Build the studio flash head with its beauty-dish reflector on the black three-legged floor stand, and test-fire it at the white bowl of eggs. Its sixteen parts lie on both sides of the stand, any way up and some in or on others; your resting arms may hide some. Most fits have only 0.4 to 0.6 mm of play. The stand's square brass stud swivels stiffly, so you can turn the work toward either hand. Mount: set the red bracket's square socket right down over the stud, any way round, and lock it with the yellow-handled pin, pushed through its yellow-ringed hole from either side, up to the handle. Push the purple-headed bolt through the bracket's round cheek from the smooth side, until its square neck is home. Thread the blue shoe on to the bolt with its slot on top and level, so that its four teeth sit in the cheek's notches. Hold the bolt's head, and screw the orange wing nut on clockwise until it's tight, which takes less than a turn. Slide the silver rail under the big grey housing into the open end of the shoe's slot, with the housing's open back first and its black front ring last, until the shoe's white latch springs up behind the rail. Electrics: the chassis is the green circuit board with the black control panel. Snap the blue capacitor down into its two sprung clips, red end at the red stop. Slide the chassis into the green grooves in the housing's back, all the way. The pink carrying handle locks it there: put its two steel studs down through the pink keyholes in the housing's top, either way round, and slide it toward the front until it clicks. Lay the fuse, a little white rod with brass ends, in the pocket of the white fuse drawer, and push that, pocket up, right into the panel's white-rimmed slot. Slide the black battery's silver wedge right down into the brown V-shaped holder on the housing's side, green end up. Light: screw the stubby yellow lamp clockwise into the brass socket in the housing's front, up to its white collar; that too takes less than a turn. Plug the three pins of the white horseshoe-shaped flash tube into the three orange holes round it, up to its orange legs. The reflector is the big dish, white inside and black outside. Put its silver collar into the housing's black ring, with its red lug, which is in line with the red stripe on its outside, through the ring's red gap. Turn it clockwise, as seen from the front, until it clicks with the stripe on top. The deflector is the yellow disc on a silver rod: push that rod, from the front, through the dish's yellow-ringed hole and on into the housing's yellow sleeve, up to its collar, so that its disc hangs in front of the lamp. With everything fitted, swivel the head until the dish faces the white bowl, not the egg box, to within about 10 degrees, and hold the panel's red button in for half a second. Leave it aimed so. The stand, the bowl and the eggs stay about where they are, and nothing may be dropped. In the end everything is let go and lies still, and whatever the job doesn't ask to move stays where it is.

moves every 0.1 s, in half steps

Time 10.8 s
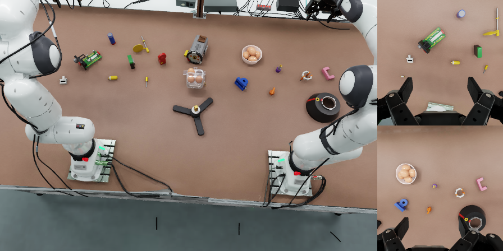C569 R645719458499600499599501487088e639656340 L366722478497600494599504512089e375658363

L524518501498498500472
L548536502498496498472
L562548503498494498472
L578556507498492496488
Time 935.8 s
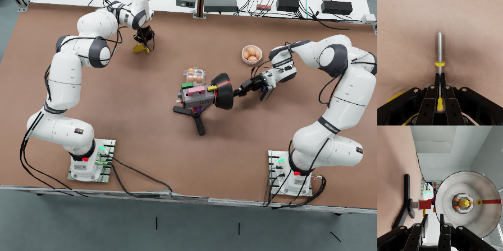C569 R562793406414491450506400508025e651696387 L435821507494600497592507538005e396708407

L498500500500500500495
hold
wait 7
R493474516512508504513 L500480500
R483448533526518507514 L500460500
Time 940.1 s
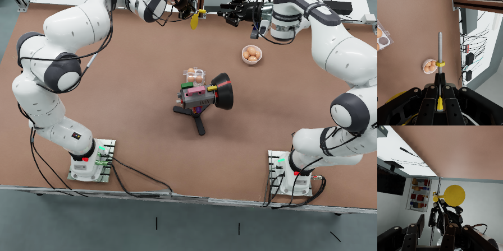C569 R533703458412529537465514407038e627654326 L508716472545580540525445580005e396660360

R491504520514508491500 L534464497500496490495
R489506520510508494500 L532466499500498492495
R489506524510508496500 L530468499500498492495
R491506524506508498500 L526472501500498494495
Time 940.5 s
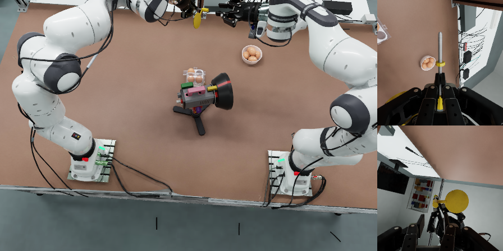C569 R531703459414530540464520409038e626654326 L510714471547578541523445580005e397660359

R489508524504506500500 L522478503
R489508524 L518482505
R487508527 L516484507
R489508524 L514484507
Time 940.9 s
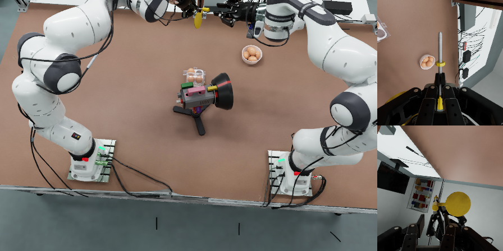C569 R529704460414530541464521409038e626654328 L511713470547578541522445580005e397660359

R491506522 L514484507
R497504520 L514486507
R499502518 L512492506
R501502516 L510500504
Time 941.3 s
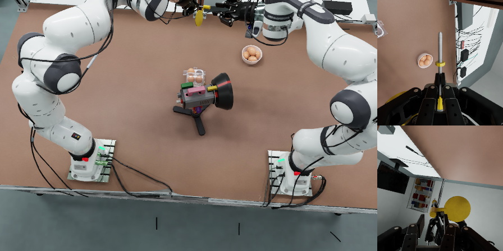C569 R528705461414530541464521409038e627655330 L512710471548577542521444580005e397660359

R501502516502506500500 L508506504
R500502512 L506508504
R500502510 L504508504
R502500506 L502504504
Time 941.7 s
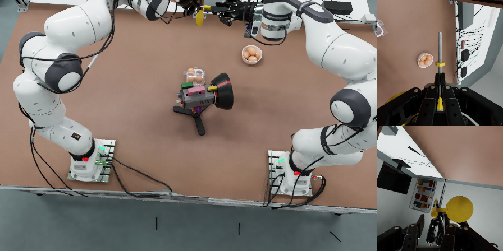C569 R528705462415530543462521410038e627655331 L513711471548577541521444580005e397660360

R502500504
hold
hold
hold
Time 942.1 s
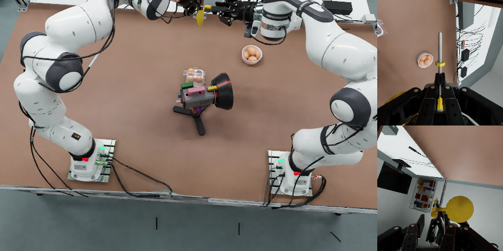C569 R528705463415530543462521410038e627655331 L513711472548578541521445581005e398661360

hold
hold
hold
hold
